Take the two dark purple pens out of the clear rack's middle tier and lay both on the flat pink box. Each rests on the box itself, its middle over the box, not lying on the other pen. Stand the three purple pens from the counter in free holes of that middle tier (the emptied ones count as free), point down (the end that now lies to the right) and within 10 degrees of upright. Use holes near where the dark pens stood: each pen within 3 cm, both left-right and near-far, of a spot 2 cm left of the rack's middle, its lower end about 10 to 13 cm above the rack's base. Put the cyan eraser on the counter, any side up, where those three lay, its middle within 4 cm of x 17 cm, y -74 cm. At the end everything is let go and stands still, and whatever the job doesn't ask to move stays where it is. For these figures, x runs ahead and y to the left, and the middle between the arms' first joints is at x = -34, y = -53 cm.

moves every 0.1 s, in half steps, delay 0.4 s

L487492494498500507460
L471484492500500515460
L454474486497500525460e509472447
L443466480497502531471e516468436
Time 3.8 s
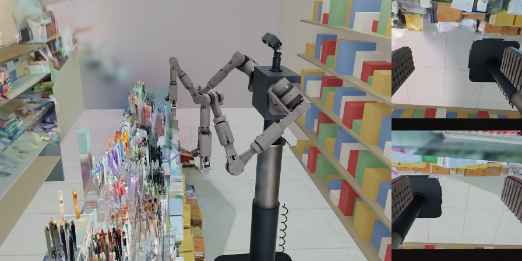C520 R465684814499600502490498600083e504659830 L508683603500600501488499599082e538663586

L439462470494502533491
L436460474494500535500
L437460476497500536500
L436462474497500536500
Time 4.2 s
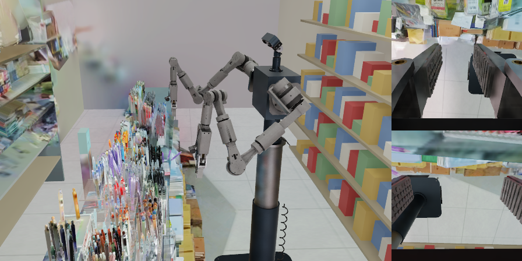C520 R465684814499600502490498600082e505659830 L500679601486599500488498599028e539660580

L436462474494500535500
L438462475494500535500
L438462475496502534500
L438464473496502534500
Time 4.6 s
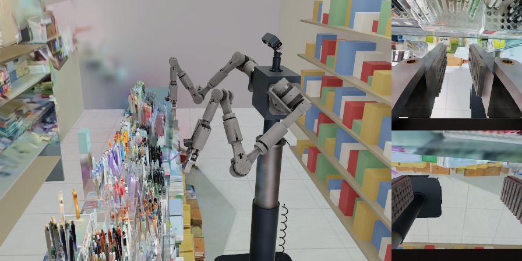C520 R465684814499600502490498600082e505659830 L487670595460592497489498599023e543657572

L438464473494500535500
L438464475494500535500
L441466476495500532500
L443468475497500531500
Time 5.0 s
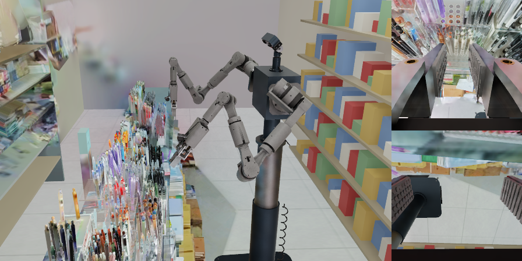C520 R465684814499600502490498600082e505659830 L473661590437578495490499599023e550659567

L456478481497500525500
L471488486498500516500
L485496495498500507500
L495500498
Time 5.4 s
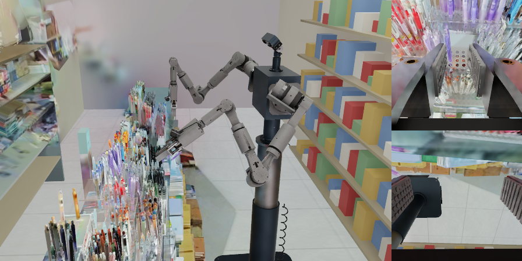C520 R465684814499600502490498600082e505659830 L460652585419558492490499600023e558663566

hold
hold
hold
hold
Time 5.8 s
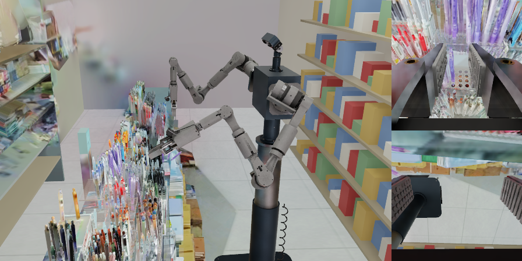C520 R465684814499600502490498600082e505659830 L454649583414550492490499599023e563667567

L494506502e504506505
L484520504501502504500e518524519
L476540505504504509500e535544535
L475560501504502509500e552558550
L479576495502500510500e558560561
L487580494499498509500e564558565
L498582490498496505500e564548563
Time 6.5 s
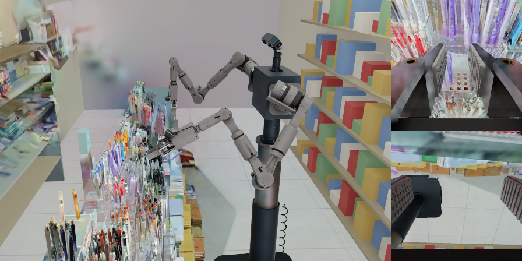C520 R465684814499600502490498600082e505659830 L452651583412547493491499600023e565670570

L502566493496498506500e553536552
L505544496e537522533
L504522499e516508513
L500506500
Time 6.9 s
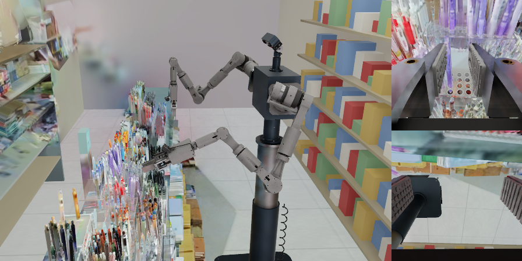C520 R465684814499600502490498600082e505659830 L447665582408540493491498600023e576681581

hold
hold
hold
L490502497
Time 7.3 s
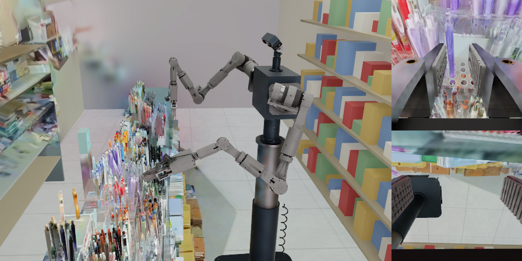C520 R465684814499600502490498600082e505659830 L448673581408538492490499600023e582685587

L481502495
L478502494
L479502495
L481502495
L481500495
L481500495
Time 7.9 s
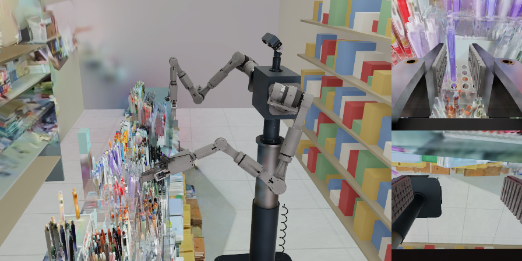C520 R465684814499600502490498600082e505659830 L446673581408538491490500600023e581685587

L481500497
L481500497
L482500498
L491498499
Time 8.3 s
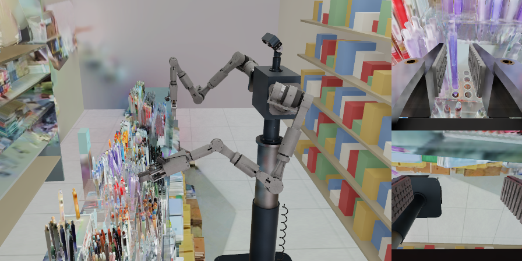C520 R465684814499600502490498600082e505659830 L441673579408538491490500600023e578684587

hold
L500500500499500503483
L500500500498500501483
L500502500500500500491
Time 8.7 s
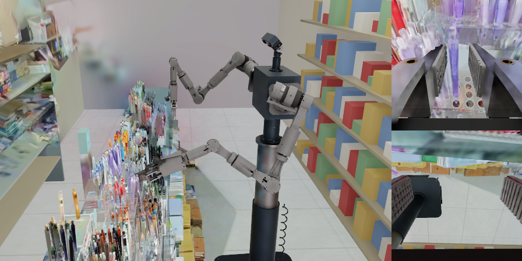C520 R465684814499600502490498600082e505659830 L438673579408538491490500600023e575684587

hold
hold
hold
L500478500
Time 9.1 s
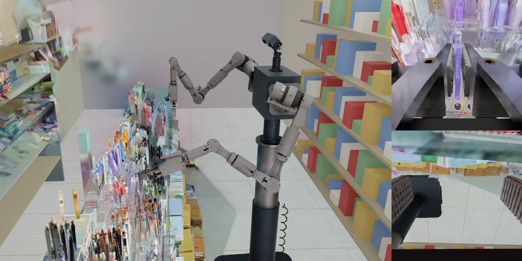C520 R465684814499600502490498600082e505659830 L438672578408537491490500600007e575684587

L499456498
L497436499
L497428499
L513426506500500494500
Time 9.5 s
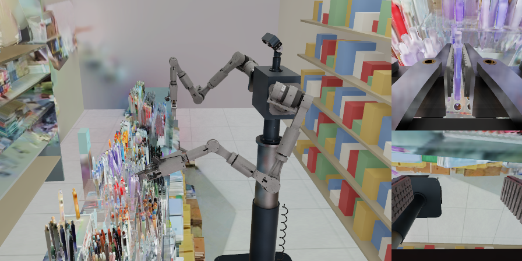C520 R465684814499600502490498600082e505659830 L438672578408537491490500600007e574683586

L529426512501500487500
L544418525503500481500
L560418537505500474500
L552422550515496479500
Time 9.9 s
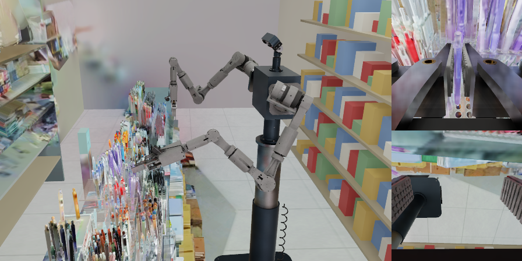C520 R465684814499600502490498600082e505659830 L439661578408539490490500599007e567678582

L539426560525492486500
L522450550520494492500
L506468532514496497500
L505484524512494497500
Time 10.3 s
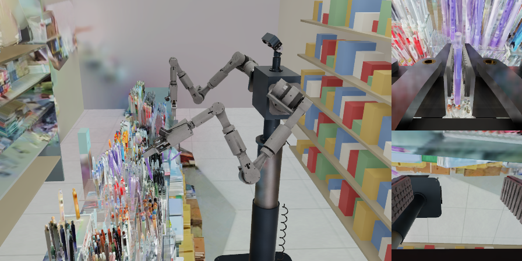C520 R465684814499600502490498600082e505659830 L450647584417555492488497599008e550666577

L506482526512494497500
L508482525512496497500
L503484518508498499500
L503488518508498499500
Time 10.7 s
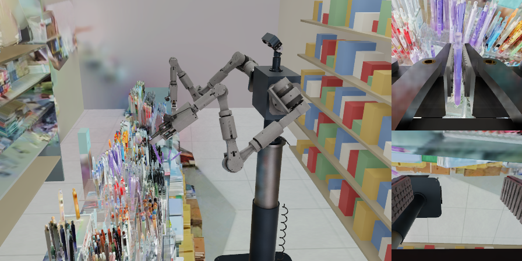C520 R465684814499600502490498600082e505659830 L455639593421561495482484597008e535657581

L507486523512496497500
L508484525512496497500
L506482526512496497500
L506482526512496497500
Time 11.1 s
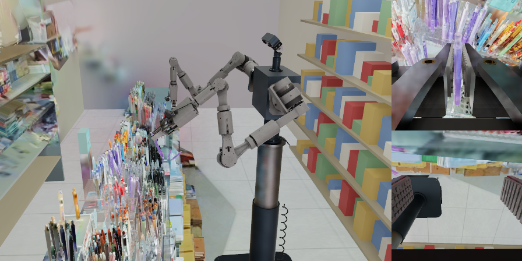C520 R465684814499600502490498600082e505659830 L456636597423563497479478595008e529654585

L504486520510496498500
L505488519510496498500e479488530
L507486523512496497500
L506484526512496497500
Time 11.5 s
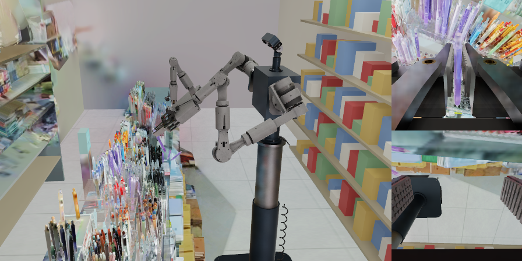C520 R465684814499600502490498600082e505659830 L458633602424566500474470592008e524650590

L507484523512496497500
L505484524512496497500
L504486520508498499500
L505488517508498499500
